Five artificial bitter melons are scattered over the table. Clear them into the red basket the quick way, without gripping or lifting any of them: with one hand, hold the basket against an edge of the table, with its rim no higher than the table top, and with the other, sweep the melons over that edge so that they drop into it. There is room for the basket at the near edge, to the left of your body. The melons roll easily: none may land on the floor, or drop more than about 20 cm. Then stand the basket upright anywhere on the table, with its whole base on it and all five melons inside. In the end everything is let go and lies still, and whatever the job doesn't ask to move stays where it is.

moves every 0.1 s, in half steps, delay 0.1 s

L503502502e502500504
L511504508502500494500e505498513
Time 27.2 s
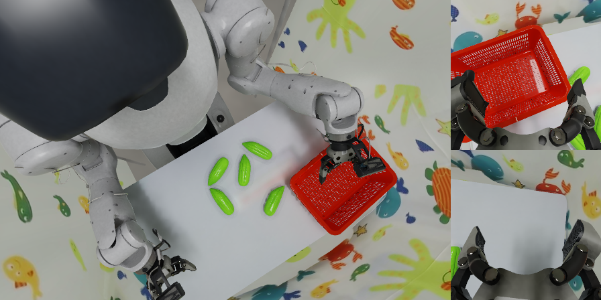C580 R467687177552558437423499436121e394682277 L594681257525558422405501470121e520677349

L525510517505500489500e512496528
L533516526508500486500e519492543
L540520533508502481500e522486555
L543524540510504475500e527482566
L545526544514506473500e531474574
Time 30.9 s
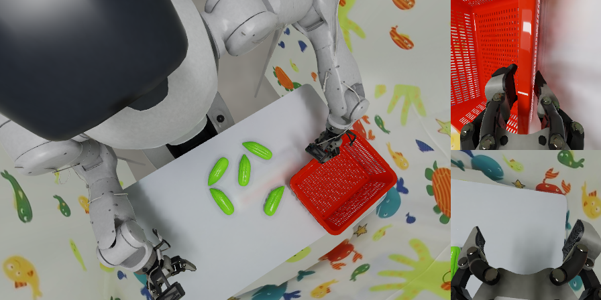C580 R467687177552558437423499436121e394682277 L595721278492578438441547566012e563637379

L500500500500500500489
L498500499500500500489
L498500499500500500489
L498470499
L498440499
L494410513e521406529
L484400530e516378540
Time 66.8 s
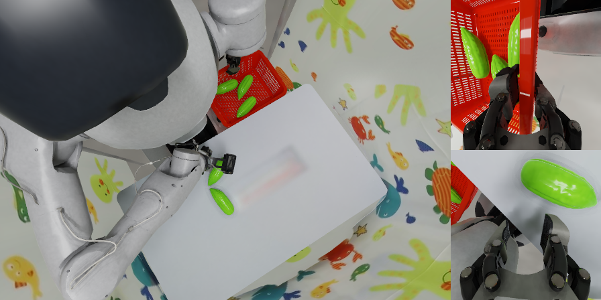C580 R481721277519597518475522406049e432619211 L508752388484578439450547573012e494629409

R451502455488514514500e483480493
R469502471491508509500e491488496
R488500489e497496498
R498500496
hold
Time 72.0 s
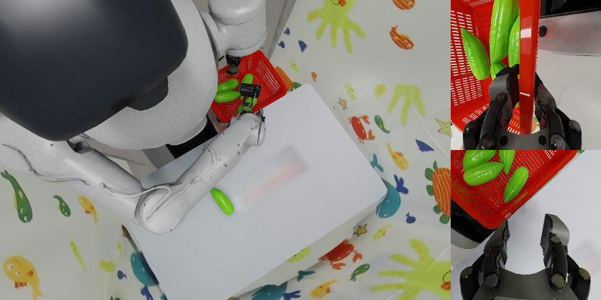C580 R527712324517585550598491483049e461639240 L508752387484578439450547573012e494629409

hold
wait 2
R495508482499504502500e495498489
R488524433494514505500e480488466
R473544366488528514500e462472436
R455552304482542519500e440456411
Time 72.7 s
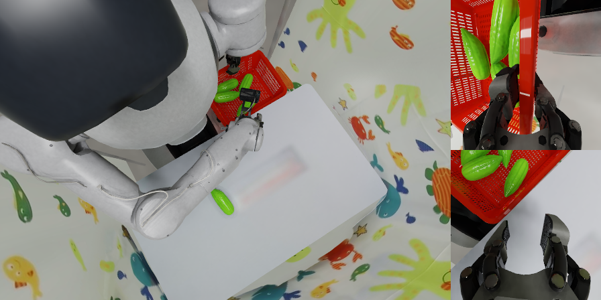C580 R525716313517587547596495473049e455635233 L508752387484578439450547573012e494629409

R437548260478552524500e418440398
R415532242480562525500e399426400
R399512240481570523500e384416408
R385494260483572520500e375416424
R383480298487568518500e376422444
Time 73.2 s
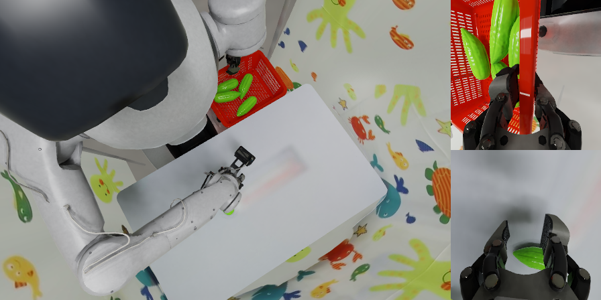C580 R501722250517596521563506423049e432619212 L508752387484578439450547573012e494629409

R393474343492560514500e388436465
R416474390494548508500e411452481
R447482436497530505500e443470491
R476492475499512502500e475488497
R495498494
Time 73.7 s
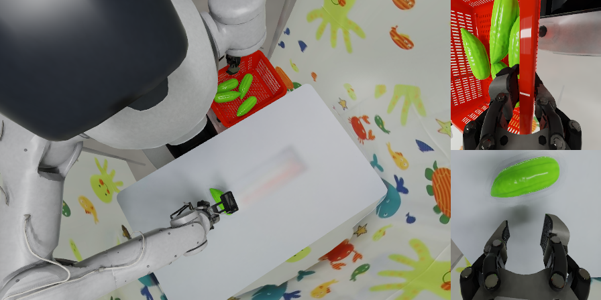C580 R486718230516598513538506408049e415610206 L508752387484578439450547573012e494629409

hold
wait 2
R500528500
R498556499
R495576504
R497576505
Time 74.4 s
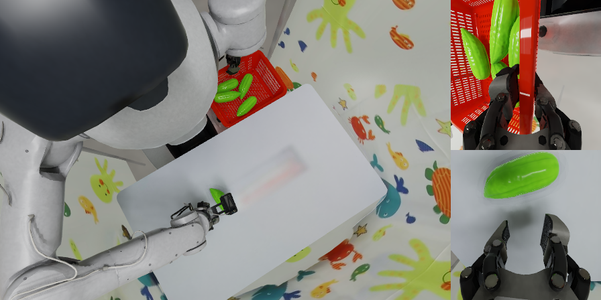C580 R486726229517598512538505407049e417613207 L508752387484578439450547573012e494629409

R510564517
R525550527
R547526538502484501500
R559508542503470500500
R565500543501464498500
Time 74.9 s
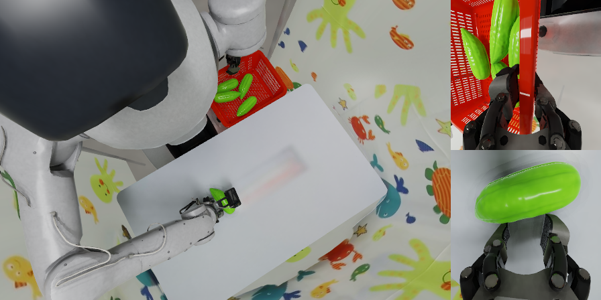C580 R493736235515598515546507412049e427621210 L508752387484578439450547573012e494629409

R561502548500464500500
R557502555498466499500
R554500555498468499500
R548500561500470500500
R548500561500472500500
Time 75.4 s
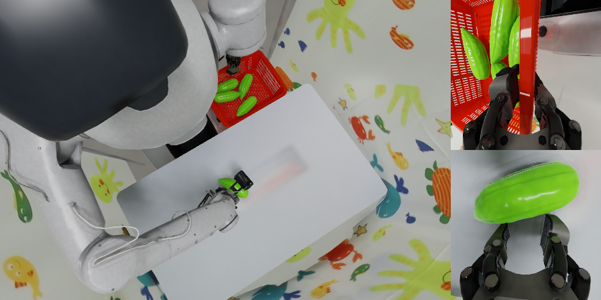C580 R507736248509598518571506430049e443623218 L508752387484578439450547573012e494629409

R543500567501474498500
R540500568501474498500
R536500570500476500500
R534500570500478500500
R531500574501480498500
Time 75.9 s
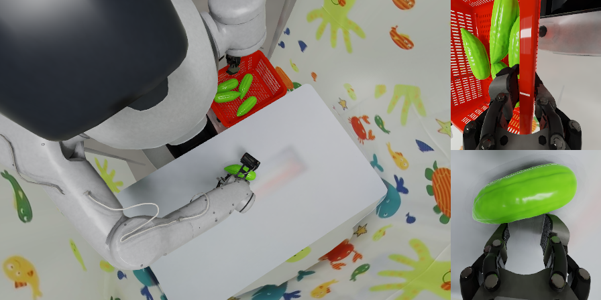C580 R515736262506598520583506444049e453625226 L508752387484578439450547573012e494629409

R527500573501482498500
R523500575500484500500
R522500577500484500500
R521500578500484500500e521534539
R519500577500484500500e517538539
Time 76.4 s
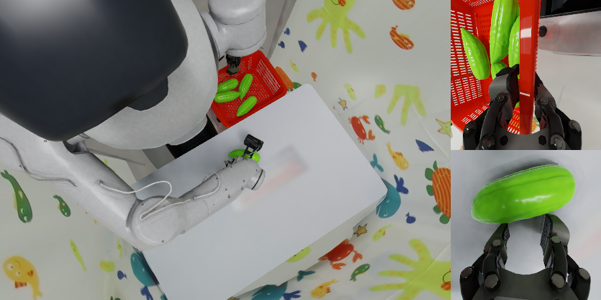C580 R521736278503598519590505457049e461629235 L508752387484578439450547573012e494629409

R516500585504488501500
R514500581503488500500
R512498580503488500500
R511498579501488498500e510536544
R508500579502488494500e502542536
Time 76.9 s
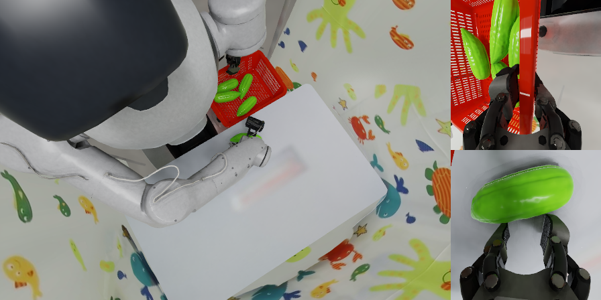C580 R524736295502598519594505466049e465635244 L508752387484578439450547573012e494629409

R505500587506490492500
R503498583508490486500
R504498581508490481500
R498500579516486487500e482544512
R495500580527484492500e476552513
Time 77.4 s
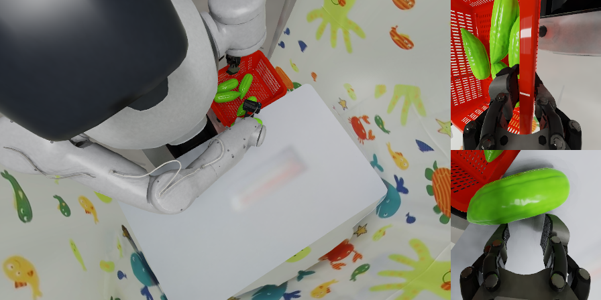C580 R526735316511595529597495478049e465642250 L508752387484578439450547573012e494629409

R494500581537490497500
R495500573536492498500
R495452538520496499500
R494406505e488490465
R497380476e482476443
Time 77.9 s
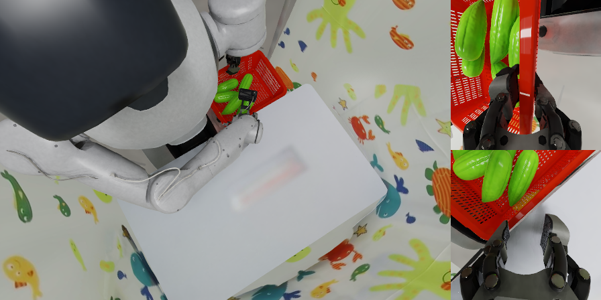C580 R524727327510588546598498482049e461645247 L508752387484578439450547573012e494629409

R492384460
R493396434
R494404422
R496408416
R496408416
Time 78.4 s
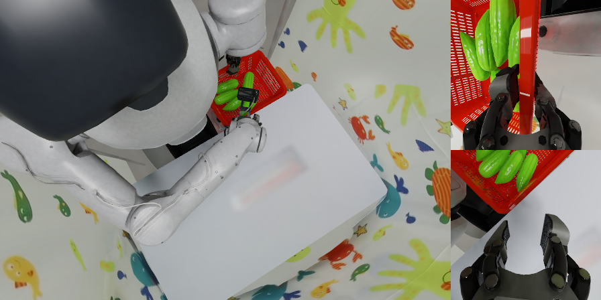C580 R521701313510587548598499482049e456637233 L508752387484578439450547573012e494629409

R500444448
R503480478
hold
hold
hold
